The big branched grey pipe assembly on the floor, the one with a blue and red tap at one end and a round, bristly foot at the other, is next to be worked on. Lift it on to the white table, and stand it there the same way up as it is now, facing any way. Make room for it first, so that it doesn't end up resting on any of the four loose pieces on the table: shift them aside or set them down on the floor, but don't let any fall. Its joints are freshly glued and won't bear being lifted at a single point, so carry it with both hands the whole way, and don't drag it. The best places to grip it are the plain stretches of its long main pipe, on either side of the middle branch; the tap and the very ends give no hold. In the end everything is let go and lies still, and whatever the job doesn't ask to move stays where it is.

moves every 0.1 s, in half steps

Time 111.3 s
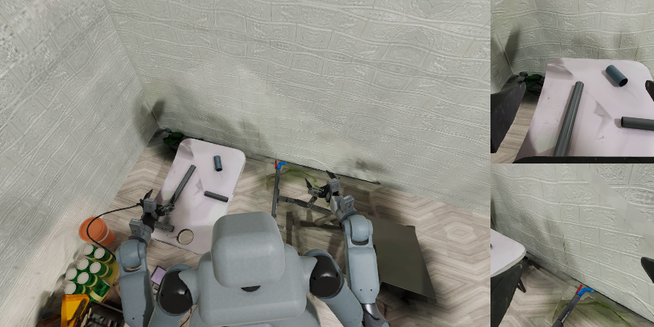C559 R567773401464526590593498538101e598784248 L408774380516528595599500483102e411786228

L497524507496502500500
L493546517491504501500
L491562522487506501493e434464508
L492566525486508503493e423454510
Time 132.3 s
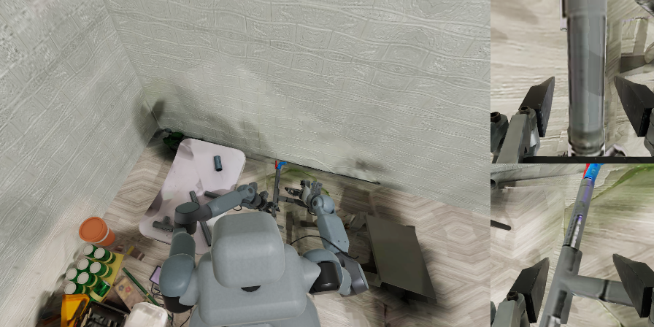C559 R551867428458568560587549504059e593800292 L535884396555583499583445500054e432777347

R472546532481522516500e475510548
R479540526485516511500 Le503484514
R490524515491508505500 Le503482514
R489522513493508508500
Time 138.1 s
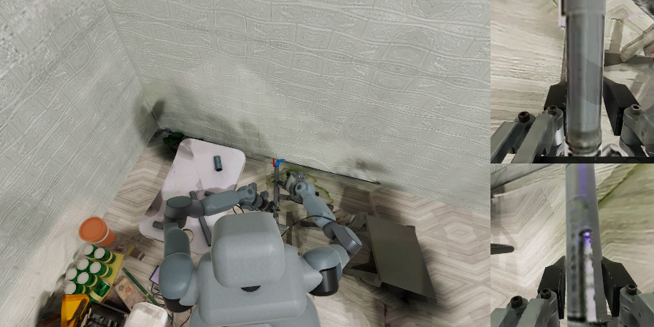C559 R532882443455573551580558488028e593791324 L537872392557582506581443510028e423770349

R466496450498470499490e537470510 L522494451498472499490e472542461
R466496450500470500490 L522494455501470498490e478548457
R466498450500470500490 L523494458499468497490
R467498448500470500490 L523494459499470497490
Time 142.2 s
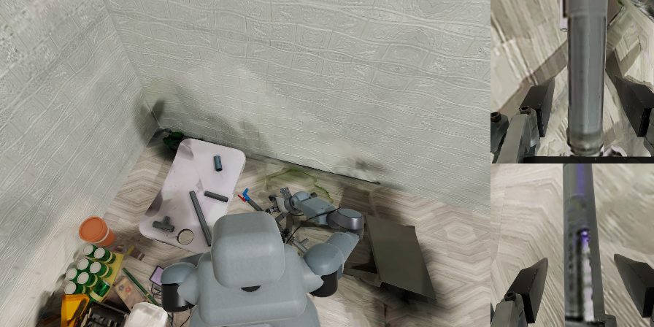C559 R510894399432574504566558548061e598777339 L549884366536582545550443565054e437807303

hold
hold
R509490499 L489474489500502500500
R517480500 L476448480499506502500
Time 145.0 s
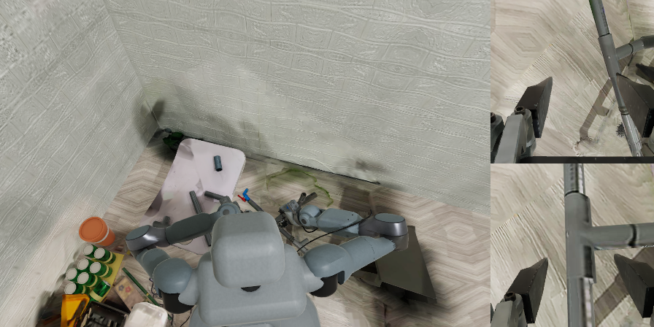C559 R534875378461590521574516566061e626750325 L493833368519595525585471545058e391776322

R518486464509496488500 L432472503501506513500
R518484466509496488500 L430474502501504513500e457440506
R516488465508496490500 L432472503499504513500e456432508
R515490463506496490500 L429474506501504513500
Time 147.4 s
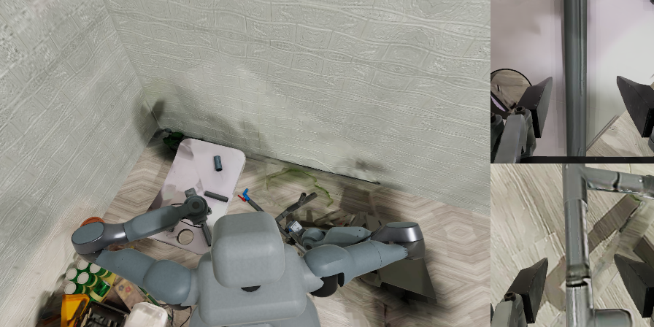C559 R547869360480592535571489570061e632742316 L441820368489597524591500542058e366734312

R502500494 L490500498
R498500495 L496500499e499490502
R498500495 Le502490505
R498500495
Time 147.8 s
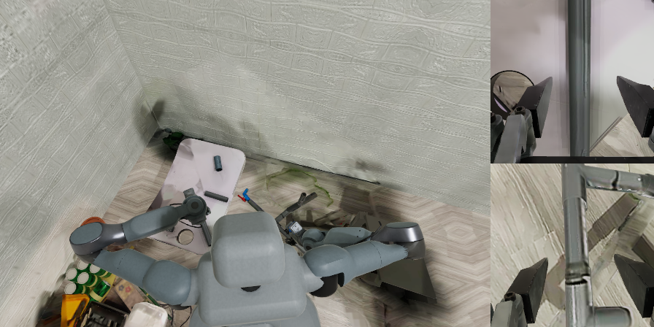C559 R548869359481592535571489570061e632742316 L440820368489596524591500541058e366733312

hold
hold
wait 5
L496516505
L494534509
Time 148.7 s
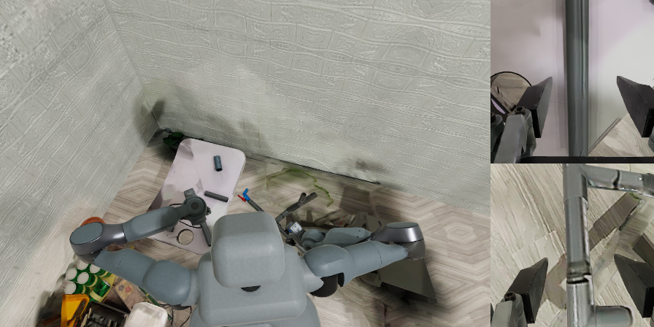C559 R547869359481592535571489570061e632742316 L440821369489596525591500541058e366733312

L490550509
L492556510
L491558512e510508519
L493558512e511508522
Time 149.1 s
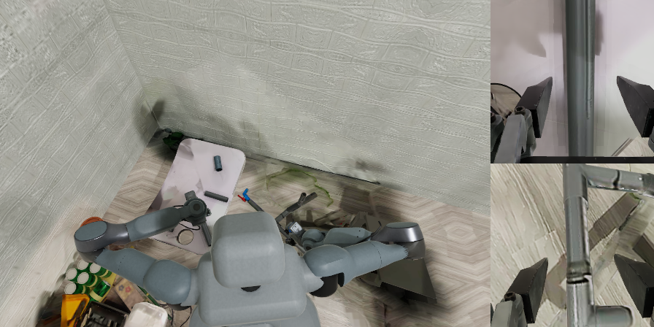C559 R547869359481592535571489570061e632742316 L439832371489596524591500541058e367735313

L491548512
L493540508
L497524503499500502460
L499510502499500502460
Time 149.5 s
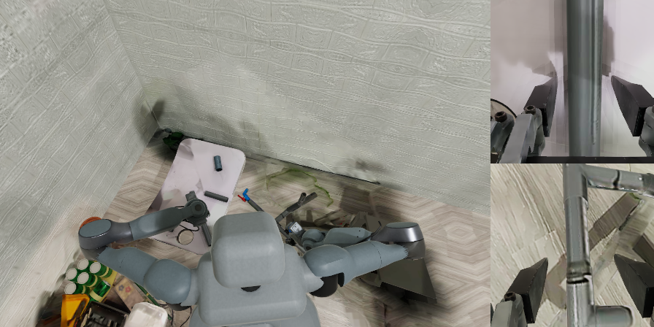C559 R547869359481592535571489570061e632742316 L438838372489596524591500541039e368737315

L499502502499500502460
L497500501499500502472
L497500501500500500474
L498502499500500500474
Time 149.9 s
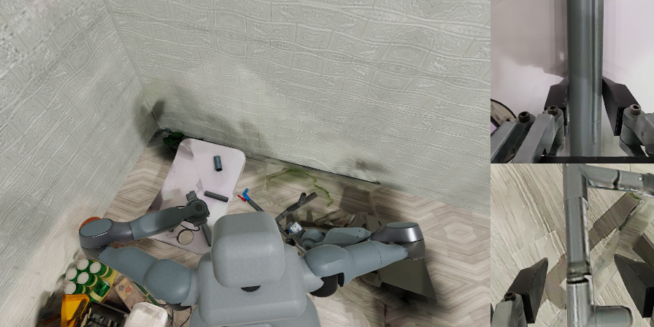C559 R547869359481592535571489570061e632742316 L438838372488596524591501541027e368737315

L500500500500500500474
L500474500
L499446502
L501424524
L500418543
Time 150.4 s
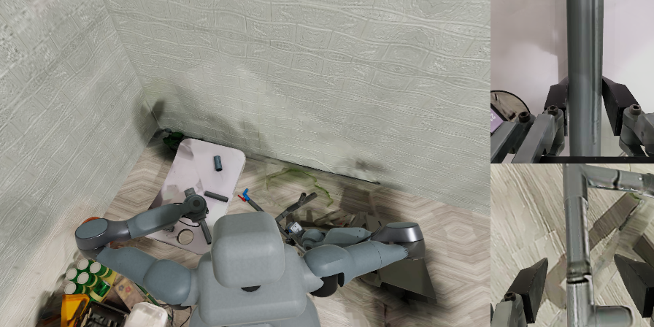C559 R547869359481592535571489570061e632742316 L438829373488597522591502541027e367734315

L499444562
L497470574
L496490576
L492494579
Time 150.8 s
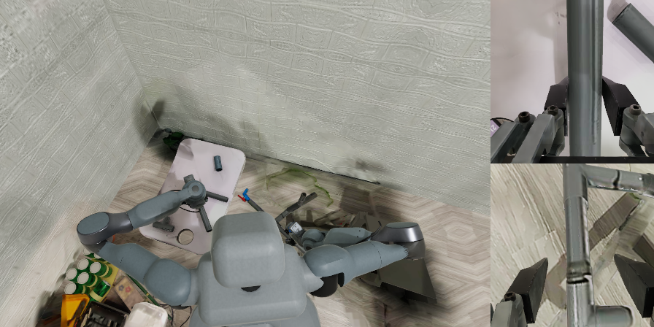C559 R547869359481592535571489570061e632742316 L437823387488597523591501541027e370732320

L495496578
L493496577
L495496578
L493496577
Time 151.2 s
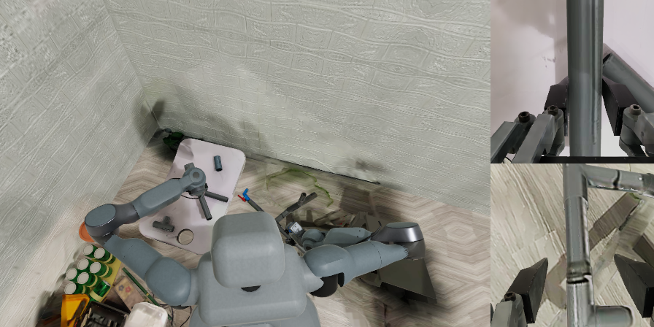C559 R547869359481592535571489570061e632742316 L436823401488597523591501541027e374732327

L495496578
L495494578
L493494577
L493496577
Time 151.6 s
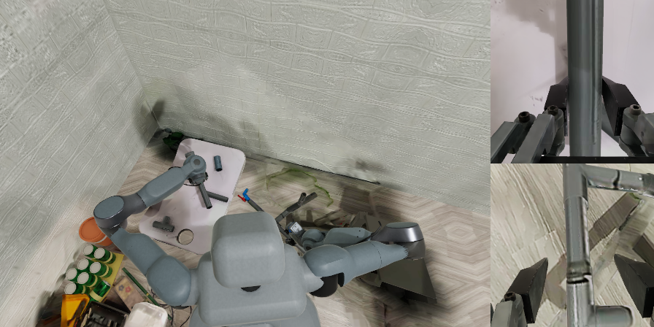C559 R547869359481592535571489570061e632742316 L435823415488597523591501541027e380732335

L493496577
L495496578e535518536
L493494577e538520534
L494498575
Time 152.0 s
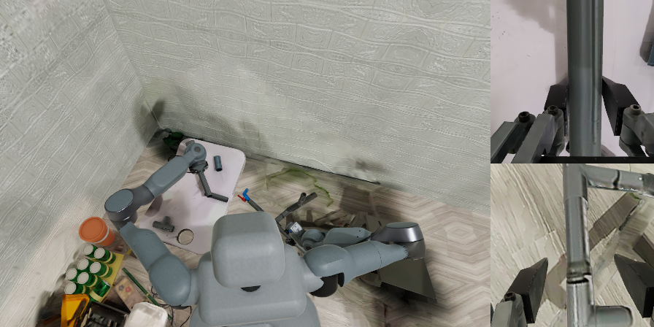C559 R547869359481592535571489570061e632742316 L434823430488597523591501541027e387735342

L492498574
L493496577
L490504574
L491510572
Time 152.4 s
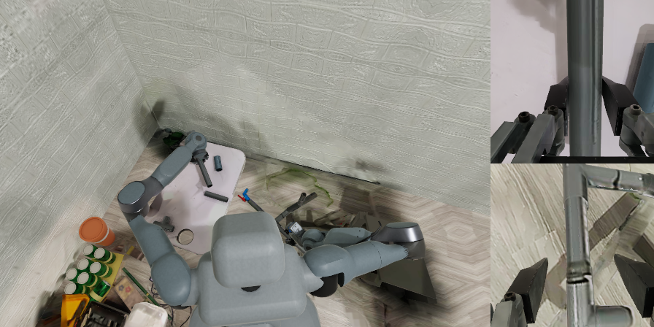C559 R547869359481592535571489570061e632742316 L434824444489596524591501541027e395736349

L492524553
L492536536
L494528515e520522508
L496526505e512520503
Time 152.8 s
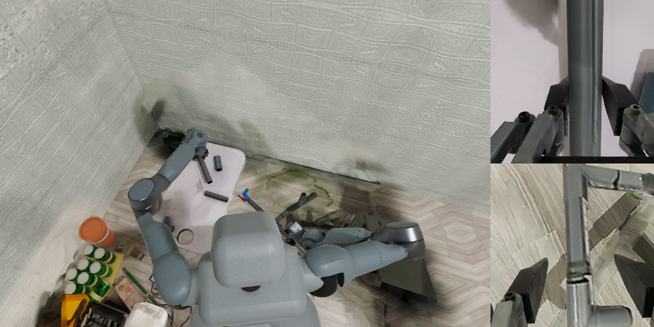C559 R547869359481592535571489570061e632742316 L432830450488596524591501541027e402739352

L503526503
L505518504
L504518501
L501518503
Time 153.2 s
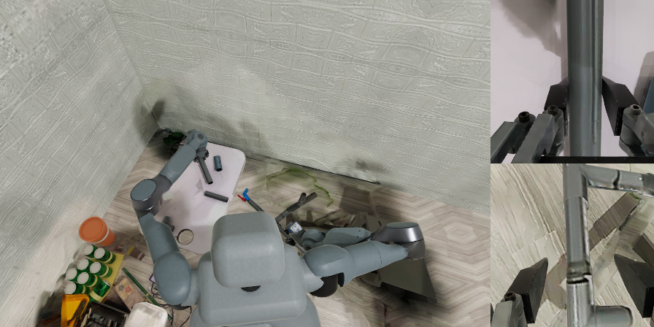C559 R547869359481592535571489570061e632742316 L432833451488596524591501542027e403741352

L502518501
L503512499
L502508501
L504510501
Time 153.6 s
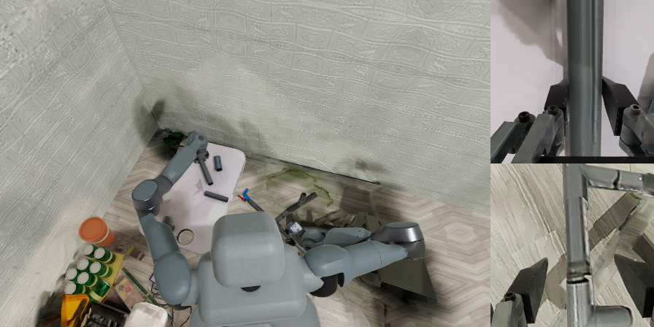C559 R547869359481592535571489570061e632742316 L432836451488596524591501541027e403742353

L502514501
L503516499
L502508501
L504502501e505492504
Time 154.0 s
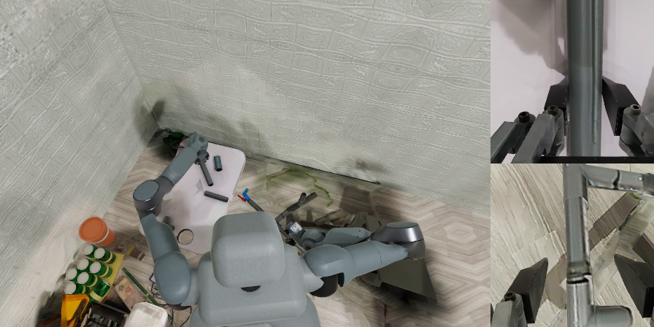C559 R547869359481592535571489570061e632742316 L432838451488596524591501542027e404743353

Le503490503
hold
hold
hold
L502500501500500500525
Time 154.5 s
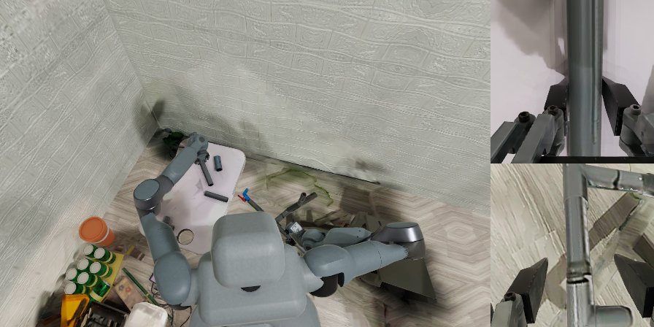C559 R547869359481592535571489570061e632742316 L432838451488596524591501541028e404742353

L502500501500500500525
L500500500500500500522
L500500500500500500507
hold
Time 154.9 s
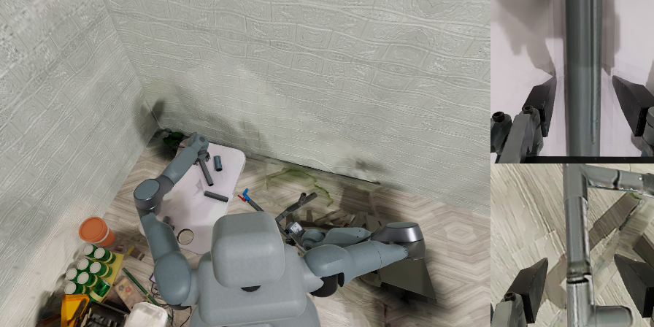C559 R547869359481592535571489570061e632742316 L433838451488596524591501541051e404741353

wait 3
L503472493
L505446487
L507440488506514500500
L511448489511528500500
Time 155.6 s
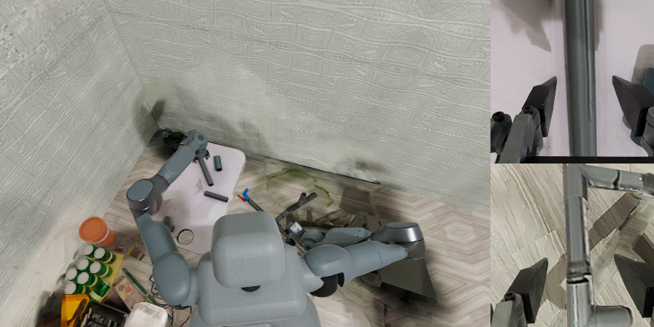C559 R547869359481592535571489570061e632742316 L433829449489596527593500536051e399738350

L514472475512536498500
L518486471512538498500
L517498464511538500500
L519502462511538500500
